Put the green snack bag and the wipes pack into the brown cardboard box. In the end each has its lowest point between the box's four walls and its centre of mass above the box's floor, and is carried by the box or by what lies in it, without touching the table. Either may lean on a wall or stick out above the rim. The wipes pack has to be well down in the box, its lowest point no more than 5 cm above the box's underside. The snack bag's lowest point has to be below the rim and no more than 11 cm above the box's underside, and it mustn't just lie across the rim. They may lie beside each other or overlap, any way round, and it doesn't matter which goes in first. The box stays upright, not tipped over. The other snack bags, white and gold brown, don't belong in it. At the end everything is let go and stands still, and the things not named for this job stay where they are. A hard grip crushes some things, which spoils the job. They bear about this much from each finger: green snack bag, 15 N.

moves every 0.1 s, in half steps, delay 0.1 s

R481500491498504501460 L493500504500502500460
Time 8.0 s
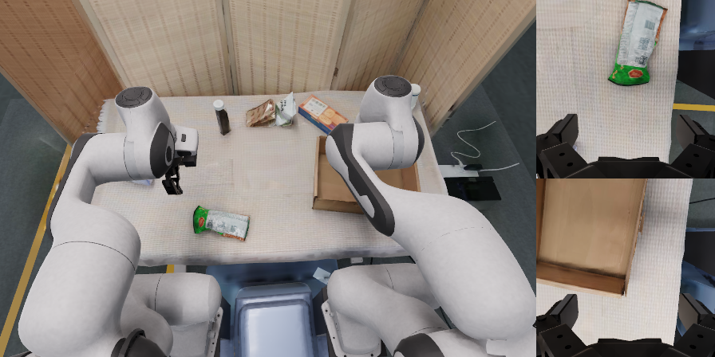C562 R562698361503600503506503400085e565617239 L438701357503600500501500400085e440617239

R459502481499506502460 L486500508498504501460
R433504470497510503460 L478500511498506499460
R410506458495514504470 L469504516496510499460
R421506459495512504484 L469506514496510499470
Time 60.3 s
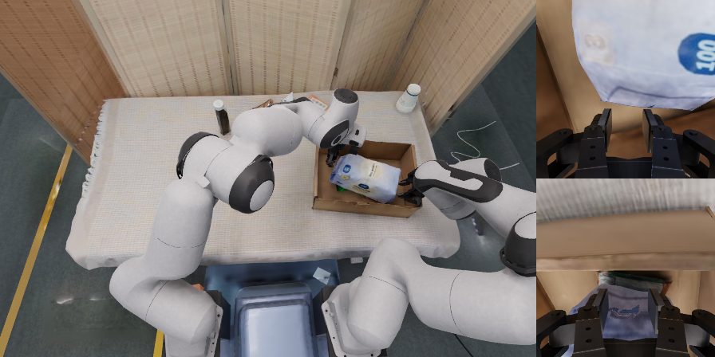C562 R620758371469590529472521406035e614626270 L561756402506600496459499409028e477643330

R507496502 L472496492
R504496501 L473500487
L481506485
L490510486
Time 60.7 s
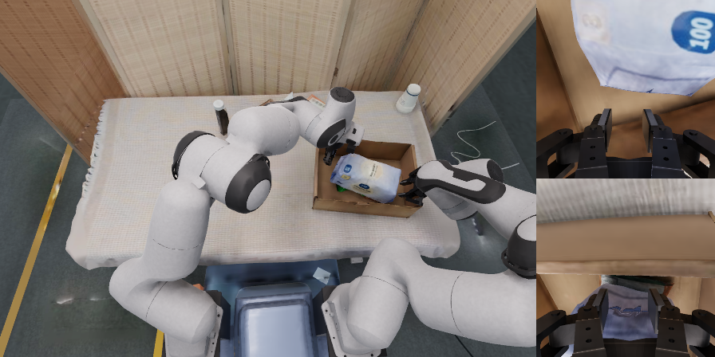C562 R621757371468590530473522406035e615626269 L558754402507600498458501409028e476641330

L497510490
L503506497
L504502501
L506500505
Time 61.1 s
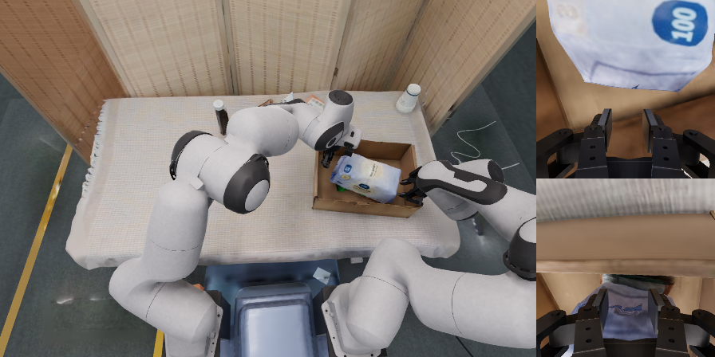C562 R621757372468590531474523406035e615627268 L557755400506600497458500409028e475640329

L506500505
L506500505
L506500505
L506500505
L506500505
L506500505
L505500503
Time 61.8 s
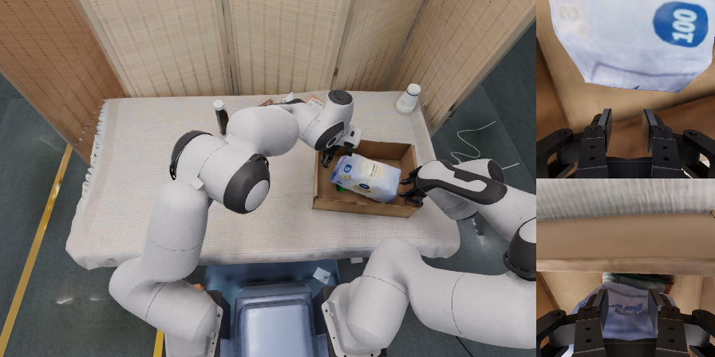C562 R621757372468589531474523406035e615627268 L557755400506600497458500409028e475640329

L504502501
L502504501
L500504500
L500504500
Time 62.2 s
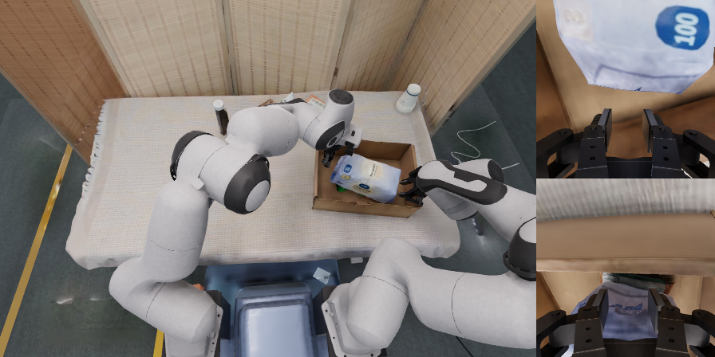C562 R621757372468589531474523406035e615626268 L557755400506600497458500409028e475640329

L500504500
R501478498 L500482500
R501456498 L500458500
R503424497 L499422498
R507402494 L496392495
R509382489498504499540 L490362488500500500540
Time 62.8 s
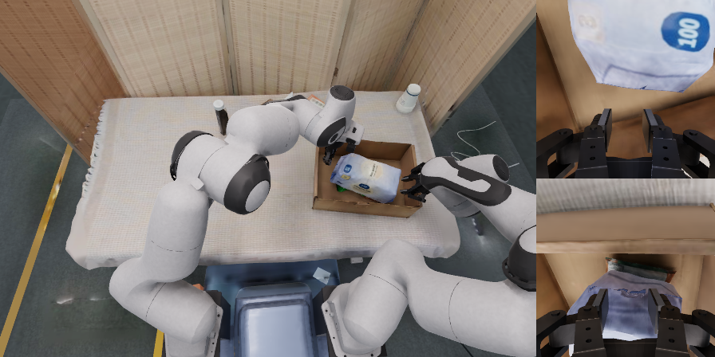C562 R621749372467589531475523406035e612625264 L558750402506600497458500409028e475639328

R512370486498506499540 L486344481500502500540
R525372474500506500540 L473348466501502502540
R535376464501504504538 L461360455501500502540
R525414474504504507527 L465408460501500502529
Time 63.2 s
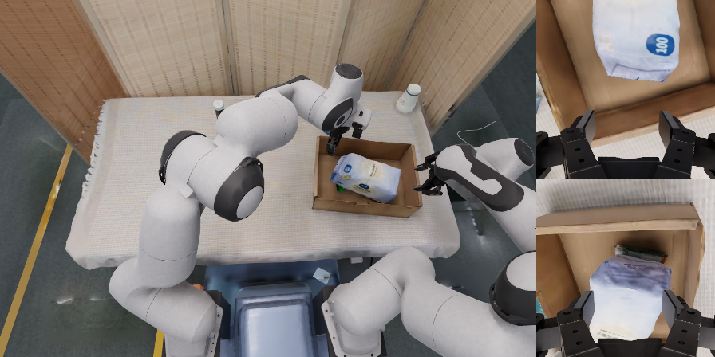C562 R624731368471592528476521405064e602621254 L558729401507600497458500409062e472632323

R509446489507504508515e506526442 L467454468499500502516
R492474502509502510500e517526459 L471490473
R481490508507500508500 L475508478
R483496507506500507500 L478510482
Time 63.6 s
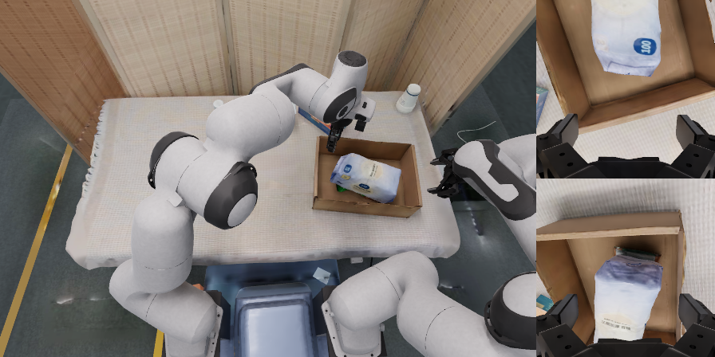C562 R629723365471591529474521406085e598622247 L557719399506600498458501409085e470627318

R486498508506500505500 L480506483
R487500506 L483500486
R489500505 L486496489
R491502505 L492492494
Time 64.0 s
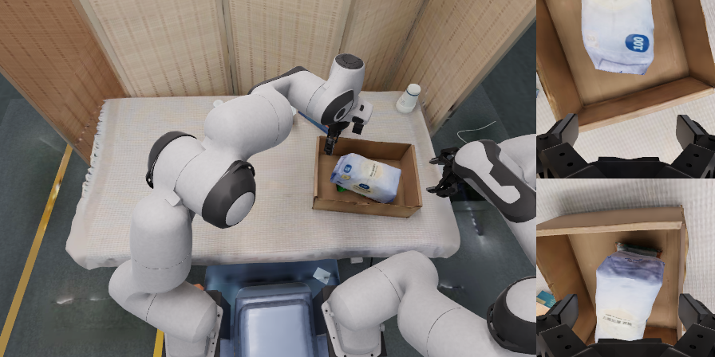C562 R627722365469590530474522406085e599623246 L555721397506600496458499409085e469627318

R497500503 L497492497
L500496500
hold
R504502501 L503504503
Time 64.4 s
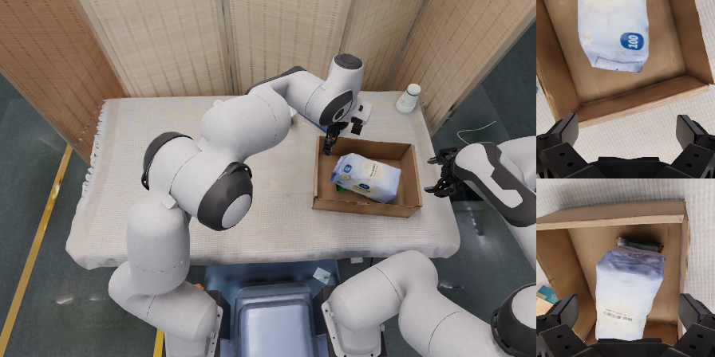C562 R626722366467589531474523406085e600624244 L554720396506600497458499409085e468625317

R504502501 L504506505
L504504505
L504502505
L504502505
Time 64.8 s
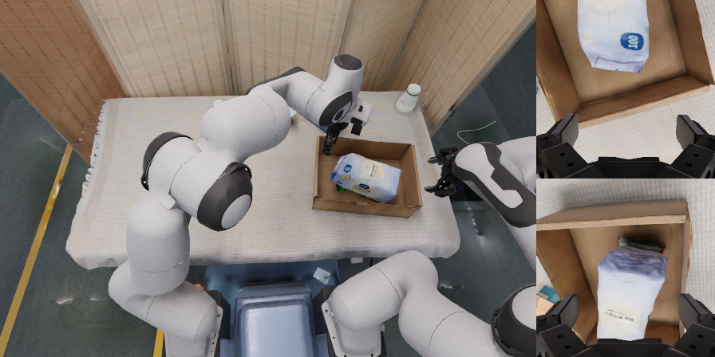C562 R626722366468589532474524406085e600624244 L554720396506600497458500409085e467625317

L504502505
L504502505
L504502505
L504502505
L504502505
L504502505
L502502506
L502500506
L501500504
hold
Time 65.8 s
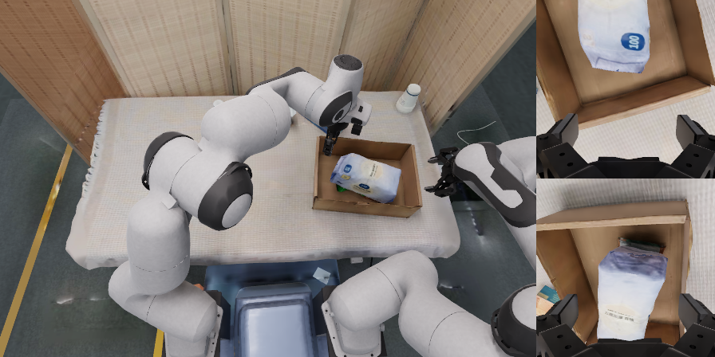C562 R626722366468589532474524406085e600624244 L554721396506600497458500409085e468626317

hold
hold
hold
hold
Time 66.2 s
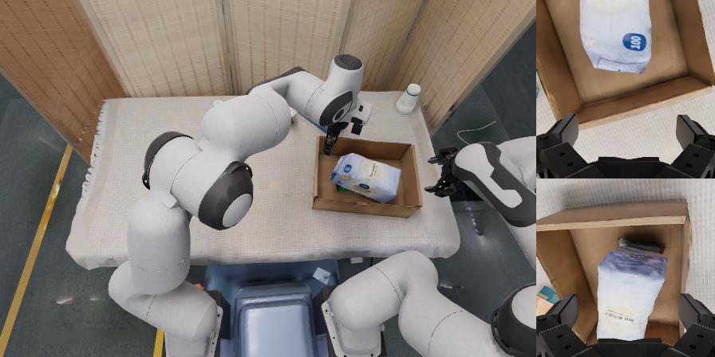C562 R626722366468589531474523406085e600624245 L554721397506600497458500409085e468626317

hold
hold
hold
hold
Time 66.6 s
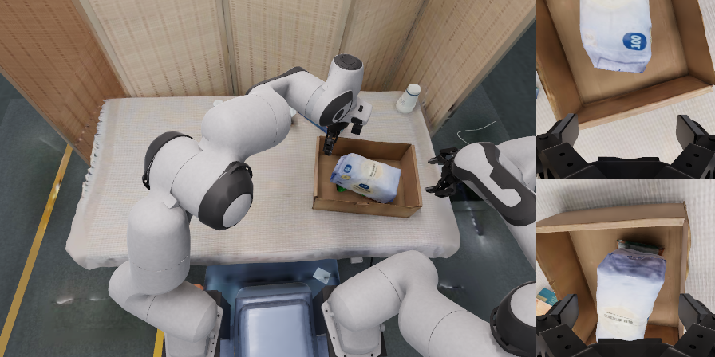C562 R627723366469590531474523406085e600624245 L554721397506600497458500409085e468626317

hold
hold
hold
hold
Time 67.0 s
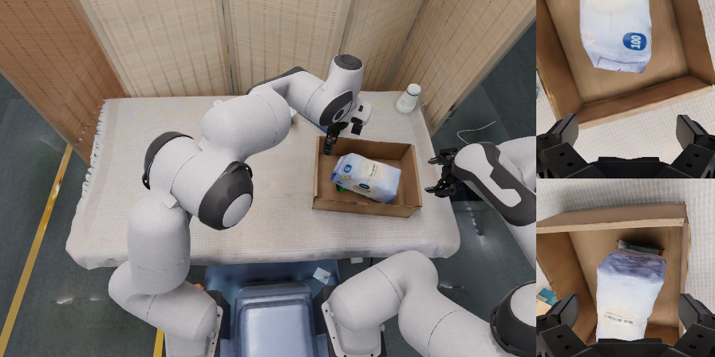C562 R627723366469590531473523406085e600624245 L554721397506600497458500409085e468626317

hold
hold
hold
hold
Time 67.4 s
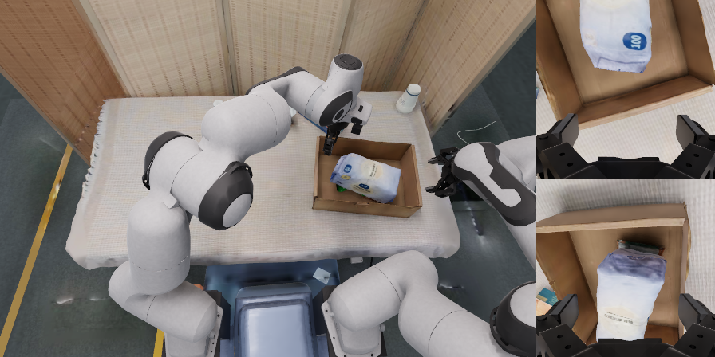C562 R627722366469590531474523406085e600624245 L554721397506600497458500409085e468626317

hold
hold
hold
hold
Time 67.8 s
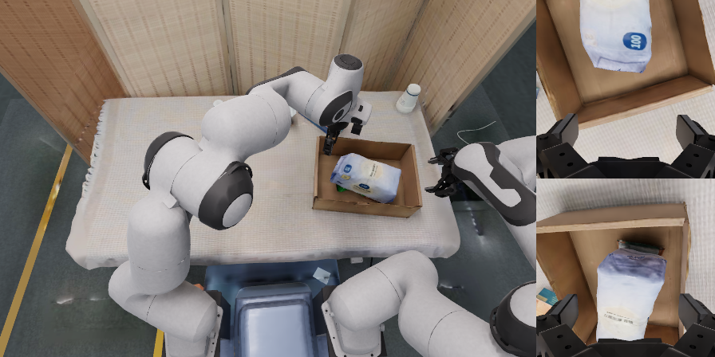C562 R627722366469590531474523406085e600624245 L554721397506600497458500409085e468626317

done
